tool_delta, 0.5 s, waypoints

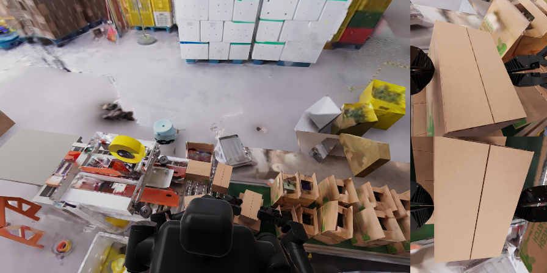R 388 1240 382, -22 80 55, 26 -50 83, 0. L 248 1244 434, 73 62 28, -23 61 -76, 0. Camera 1472, 1 78 63, 100 -1 0

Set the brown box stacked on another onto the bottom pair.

R496500500500500500500 L499502498501505500500
